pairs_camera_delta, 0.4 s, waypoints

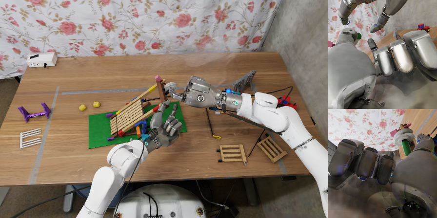R 62 -70 828, -42 -40 81, 80 26 54, 60, tips -53 -130 242, -49 -200 243, -19 -147 138, 2 -149 134, 22 -157 126. L 32 -19 824, 46 -89 0, 68 35 64, 25, tips -72 151 225, -70 184 225, -35 155 127, -17 158 124, 2 165 116. Camera 896, 0 -56 -83

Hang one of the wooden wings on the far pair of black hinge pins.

R: position x=+100 y=+64 z=+17 rotation rx=-11.1 ry=+6.3 rz=+7.7 grip=-11 thumb thumb_x=+2 thumb_y=-5 thumb_z=+0 index index_x=+1 index_y=+3 index_z=+0 middle middle_x=+0 middle_y=+0 middle_z=+0 ring ring_x=+0 ring_y=+0 ring_z=+0 little little_x=+0 little_y=+0 little_z=+0 | L: position x=-10 y=+38 z=-41 rotation rx=+8.1 ry=-17.7 rz=+15.0 grip=+2 thumb thumb_x=+1 thumb_y=+1 thumb_z=+0 index index_x=+0 index_y=-1 index_z=+0
